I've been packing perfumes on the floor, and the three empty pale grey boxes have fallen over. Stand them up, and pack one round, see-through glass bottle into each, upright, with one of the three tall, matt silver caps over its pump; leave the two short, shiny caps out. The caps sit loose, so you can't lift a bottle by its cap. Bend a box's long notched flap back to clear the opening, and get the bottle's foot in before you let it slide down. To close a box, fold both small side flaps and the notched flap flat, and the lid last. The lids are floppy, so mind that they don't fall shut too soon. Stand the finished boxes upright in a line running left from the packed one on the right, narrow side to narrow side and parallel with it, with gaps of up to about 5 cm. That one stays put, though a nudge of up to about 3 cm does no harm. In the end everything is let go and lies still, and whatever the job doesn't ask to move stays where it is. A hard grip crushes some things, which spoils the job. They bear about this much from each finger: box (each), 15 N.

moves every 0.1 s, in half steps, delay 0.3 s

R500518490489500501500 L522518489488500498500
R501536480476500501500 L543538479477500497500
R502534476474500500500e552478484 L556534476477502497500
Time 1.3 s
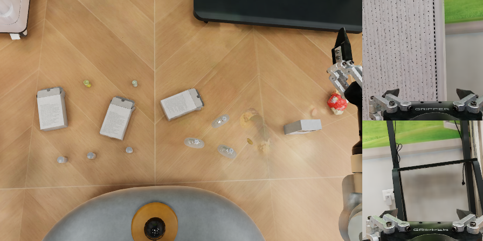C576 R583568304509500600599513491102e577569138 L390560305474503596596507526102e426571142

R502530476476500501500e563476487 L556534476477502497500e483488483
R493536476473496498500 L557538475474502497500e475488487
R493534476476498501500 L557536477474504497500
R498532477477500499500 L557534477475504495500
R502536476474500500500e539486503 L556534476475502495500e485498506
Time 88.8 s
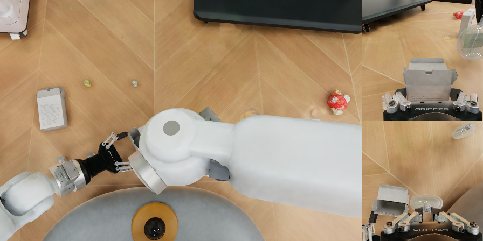C576 R507645258501600501563501422014e591540240 L491673271573550546553502415074e402559198

R482492490500510503500 Le502506488
R485492493502508501500e493530476
R485492493500510500500e494536472
R486496489496508502500
R490496497
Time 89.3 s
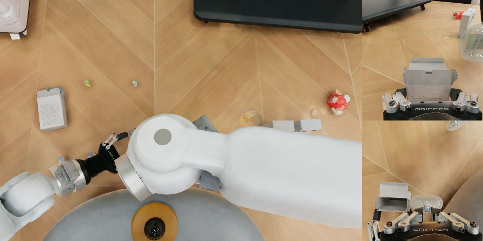C576 R504643256501600502556501417014e590546237 L491673271573550546553502415074e402560197

hold
hold
hold
hold
hold
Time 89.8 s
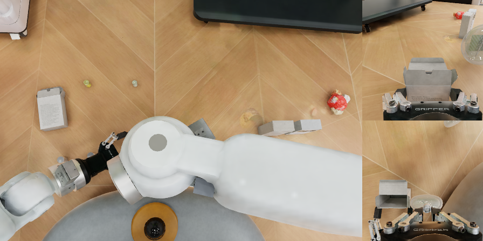C576 R502643255500600501553501415014e588549234 L491673271573550546553502415074e402560196

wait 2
R486500527
R472502552
R465498567
R466500570e451512509
R466502570e448512506
R467504556
R480518528
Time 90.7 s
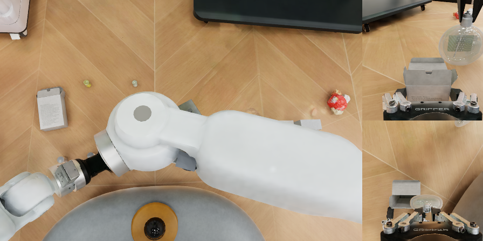C576 R496643266500600500554500416014e582550237 L491673271573550546553502415074e403560196

R487528510
R479524491
R470512480
R480506489
R502508501
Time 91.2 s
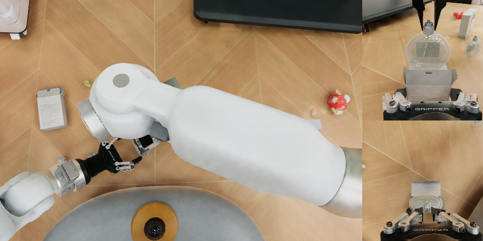C576 R490647272500600500553500415014e573552237 L491673271573550546553502415074e403560196

R511518506
R507526504
R503518500 L500500500500500500514
R500506500 L500500500500500500512
L500500500500500500509
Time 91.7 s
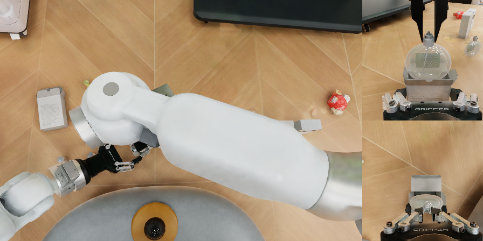C576 R488650271500600500553500415014e571553237 L491673271573550546553502415074e403560196

hold
hold
hold
hold
hold
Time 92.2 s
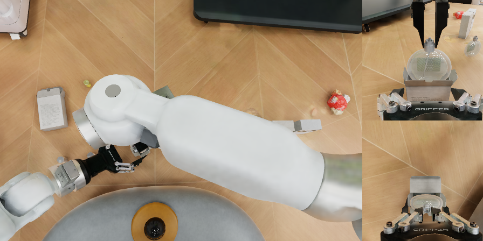C576 R488651271500600500553500415014e570554236 L491673271573550546553502415086e400559195

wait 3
R500512500 L477486487
R500524500 L458470473
R501532496 L438466465
R502532494e492520481 L444462464e445466457
R501542496e488524477 L452470471496500505500e451466462
R501552493 L451480478490496510500
R502558494 L456494490482494519495
R502558494 L460504495477492525495
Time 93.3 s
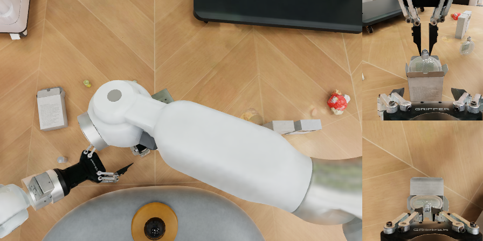C576 R488658271500600501554501416014e568557234 L478666263572553545552502415086e391552190

R501550496 L467502502476492527492
R502542494 L466504500476492527492
R501538496 L464506499477492528492
R501536496 L463508501479492529492
R501522496 L464508499479492529492
